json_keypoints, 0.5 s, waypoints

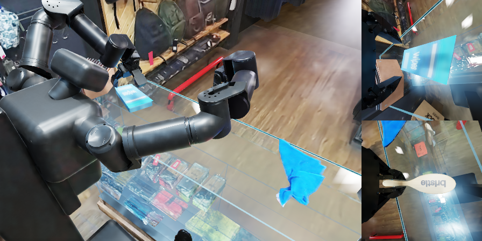R 527 -275 70, 11 -2 -99, 20 98 0, 21. L 418 253 64, 10 45 -89, -97 23 0, 103. Camera -227 -675 845, 55 47 -69, 66 -76 0
{"right": {"points": [513.6, -272.6, 189.0, 523.1, -295.5, 69.7, 531.3, -255.1, 69.8]}, "left": {"points": [405.4, 199.4, 170.5, 357.9, 267.3, 64.2, 477.6, 239.4, 63.9]}}

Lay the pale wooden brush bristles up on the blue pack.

{"right": {"points": [507.7, -215.4, 186.6, 539.0, -189.4, 73.3, 540.5, -170.4, 79.9]}, "left": {"points": [405.6, 199.3, 170.7, 358.0, 267.2, 64.3, 477.8, 239.3, 64.0]}}
